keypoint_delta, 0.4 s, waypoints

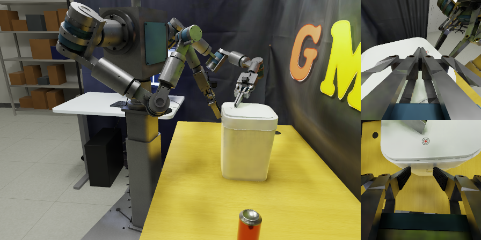R 170 347 1043, 46 89 4, -10 10 -99, 56. L 247 304 1041, -44 42 -79, -87 0 49, 0. Base. Camera 620, 0 34 94, 100 0 0

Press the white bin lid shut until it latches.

R500500500501499504500500495 L499505500496500504504500499 B500500500
